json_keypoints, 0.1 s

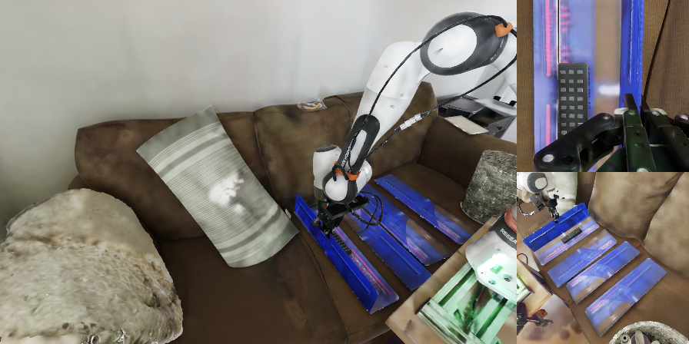R 376 166 154, -28 -5 -96, 11 99 -8, 5. Camera 2 738 883, 68 -44 -59, -51 -86 5
{"arm": {"points": [410.1, 171.7, 269.3, 374.7, 153.4, 155.3, 377.6, 178.5, 153.2]}}

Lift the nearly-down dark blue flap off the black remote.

{"arm": {"points": [408.1, 171.7, 268.9, 372.8, 139.5, 155.4, 378.3, 194.0, 151.5]}}
